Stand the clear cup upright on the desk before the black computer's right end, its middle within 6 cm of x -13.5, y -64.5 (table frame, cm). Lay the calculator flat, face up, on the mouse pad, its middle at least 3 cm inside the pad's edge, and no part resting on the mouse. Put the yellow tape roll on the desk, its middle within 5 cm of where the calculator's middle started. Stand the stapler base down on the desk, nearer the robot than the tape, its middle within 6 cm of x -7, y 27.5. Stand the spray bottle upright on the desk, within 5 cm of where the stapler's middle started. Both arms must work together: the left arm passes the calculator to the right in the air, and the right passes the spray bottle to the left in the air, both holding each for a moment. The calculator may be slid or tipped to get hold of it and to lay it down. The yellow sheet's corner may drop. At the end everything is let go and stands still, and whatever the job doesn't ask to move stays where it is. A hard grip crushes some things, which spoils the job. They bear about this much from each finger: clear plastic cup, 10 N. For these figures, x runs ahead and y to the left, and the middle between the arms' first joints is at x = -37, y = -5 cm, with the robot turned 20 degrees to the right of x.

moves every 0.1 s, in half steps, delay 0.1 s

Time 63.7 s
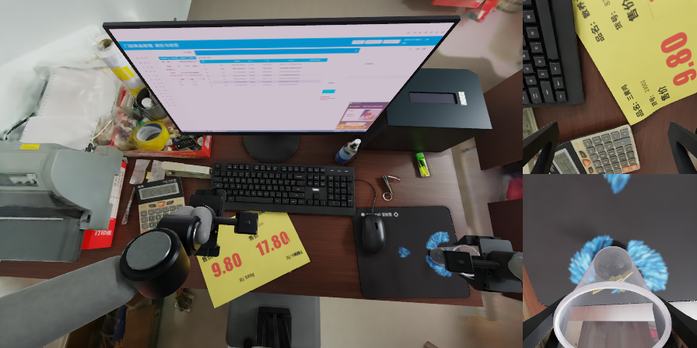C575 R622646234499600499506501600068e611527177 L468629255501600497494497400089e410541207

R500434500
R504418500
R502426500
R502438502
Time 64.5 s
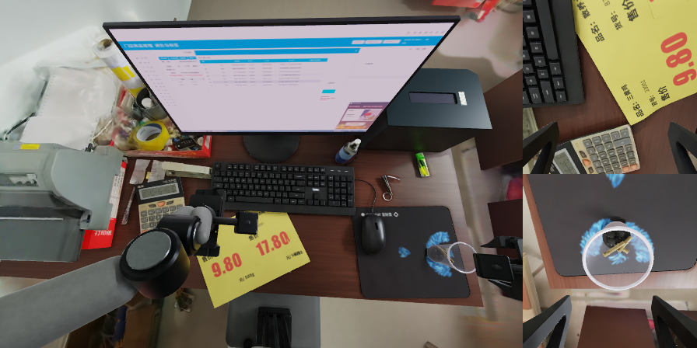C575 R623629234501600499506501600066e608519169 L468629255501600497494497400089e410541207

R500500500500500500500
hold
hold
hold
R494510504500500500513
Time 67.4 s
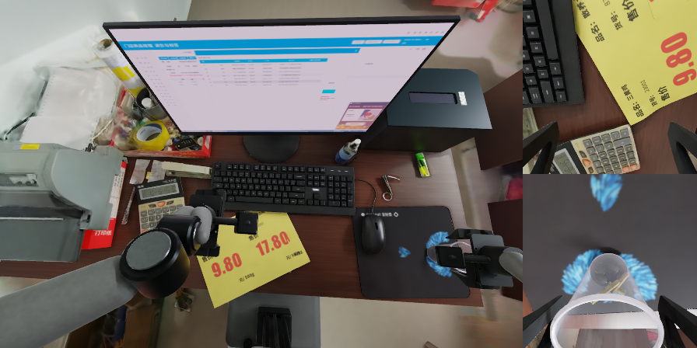C575 R618647237499600500506500600075e612529179 L468629255501600497494497400089e410541207

hold
hold
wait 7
R500500500500500500495
R500500500500500500495
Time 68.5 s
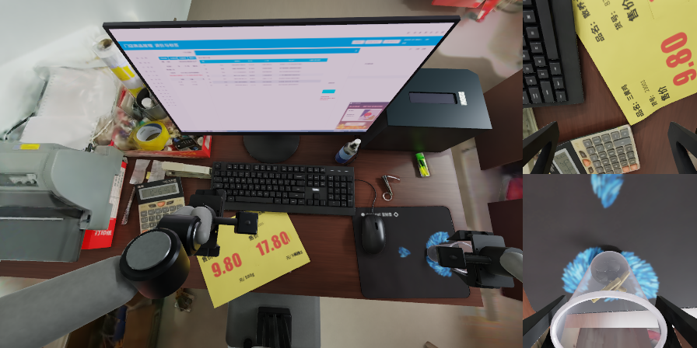C575 R619647237499600500506500600070e612529179 L468629255501600497494497400089e410541207

hold
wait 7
R500492502
R500484500
R500468500
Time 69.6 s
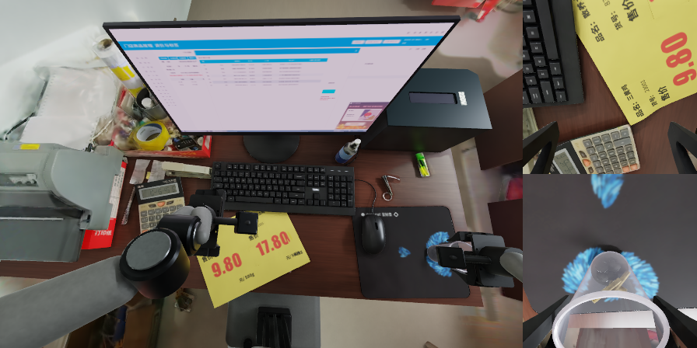C575 R619647237499600500506500600067e611528178 L468629255501600497494497400089e410541207

R502454498
R500440500
R502434500
R502438500
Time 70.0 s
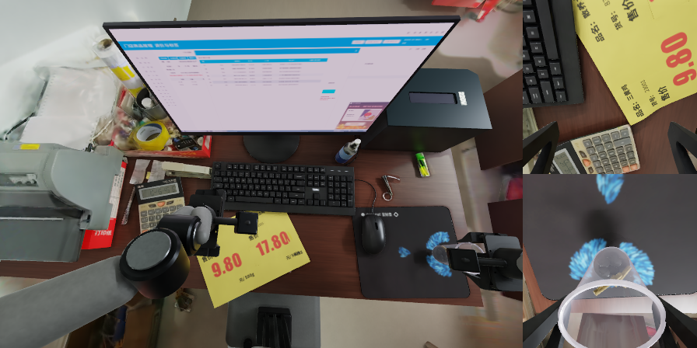C575 R619637236499600500505500600067e610524174 L468629255501600497494497400089e410541207

R502446500
R500468502
R498484502
R496494498
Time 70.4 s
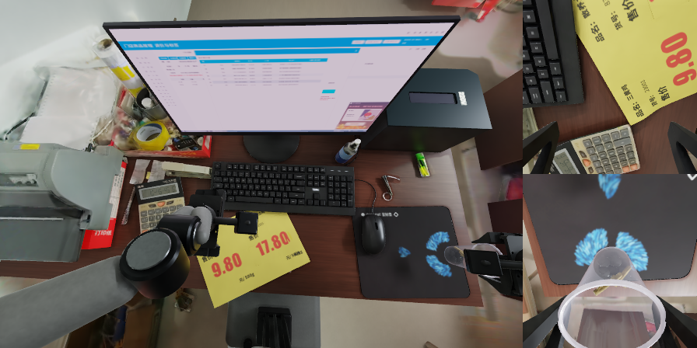C575 R620631236500600500506500600067e608520170 L468629255501600497494497400089e410541207

R496496498
R498496498
R498496498
hold
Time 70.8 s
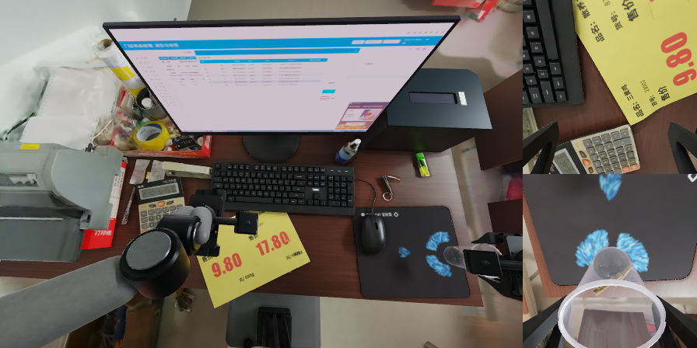C575 R619631236499600500506500600067e608520170 L468629255501600497494497400089e410541207

hold
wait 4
R507500524500504500500 L492502506500492500500
R516500547500508500500 L484502511502484500500
R525504579500512498500 L469504523504470500495
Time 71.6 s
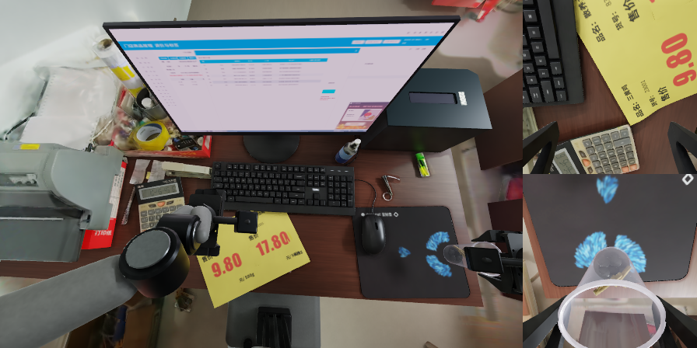C575 R620629241499600501508499600067e609522173 L467629257501600498498498400089e410541207

R532508589498514500500 L459508526502462500495
R528510597498514502500 L443510535504450502495e498502504
R526512599500514500500 L438512537504442502495e498506506
R524512597498516500500 L432510547506438502495
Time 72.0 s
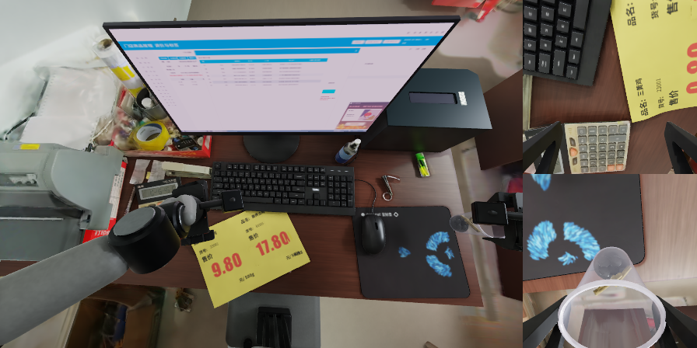C575 R628628261500600501518499598067e612530185 L457631262502600500533499405081e409544208

R524514597498516502500 L436508551508436500495
R522524591498514502500 L434520537502434500495
R520538581498512500500 L431524533500436500495
R508564542496506500500 L438518539504436498495e503526512
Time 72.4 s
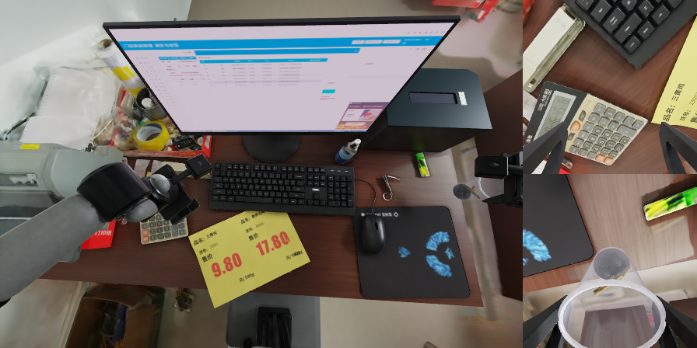C575 R634630281500600502528498596067e612541198 L443631274501600507572504431073e408549209

R499582512 L438516539504436498495e507514514
R500574494 L438512547506436500495
R502554498 L442508553508438500495
R502534502 L442510555508440498495
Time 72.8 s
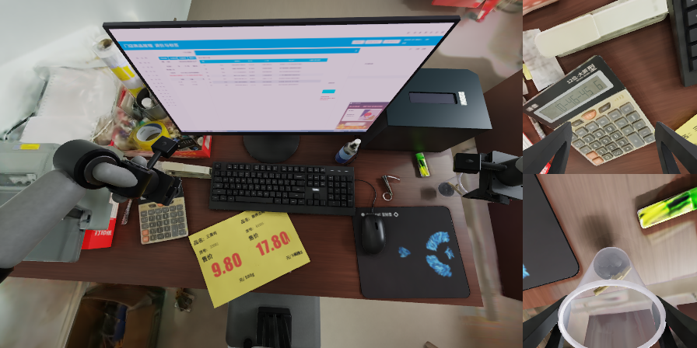C575 R633643281498600498530502595067e610549205 L430636281499600508596504472065e411550213

R504526506 L437504559508442502495
R502520504 L441502577512450503495e553472556
R500516500 L451514576510460502495
R502508500502500498523 L468530549504472498495
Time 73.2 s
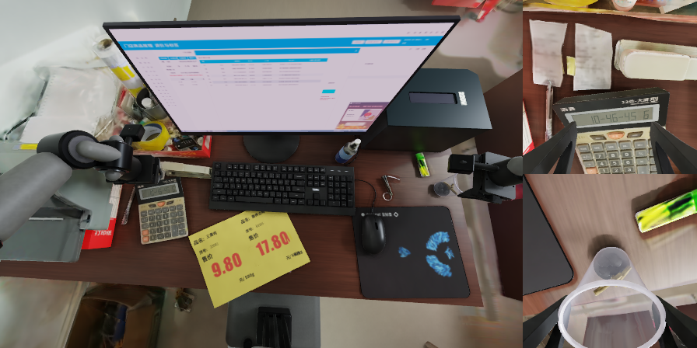C575 R633645283499600499530501595067e610551206 L416639293494599511599505509058e419545222

R504506500502500498523 L475542523498480498495
R504506500500500498513 L490526508498490498495e525512525
R502506498 L506510502500498498495e517496513
R502504496 L510496508502502498495
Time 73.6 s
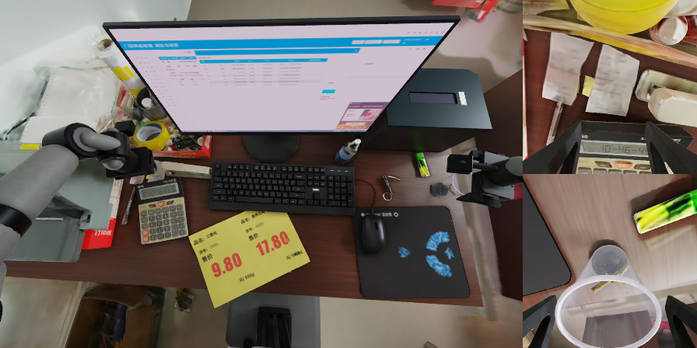C575 R634645283499600500530500595089e610552206 L411646293493599508598506519050e423549227

L509490516504500498495
L508498508502500498495
L502500504500500500495
L502500502500500500495
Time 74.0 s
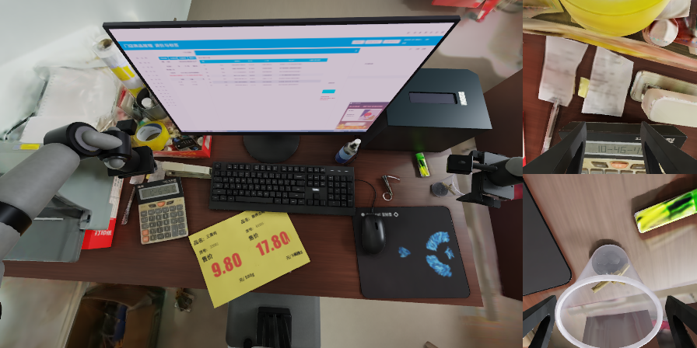C575 R634645283499600500530500595089e610552206 L412645295493599510598505518042e424549228

L502500502500500500495
L502500500500500500495
L502500500500500500495
L500500500500500500495
